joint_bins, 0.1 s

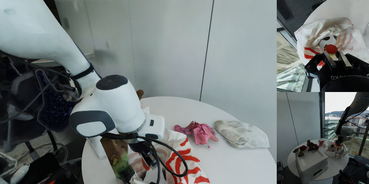R joints 19 5 -32 -156 32 176 -29, 432 -148 169, 25 -7 -97, 26 97 0, 41. Camera 194 -377 605, 61 67 -43, 71 -70 -8

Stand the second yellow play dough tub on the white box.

131 127 125 128 124 125 134 5
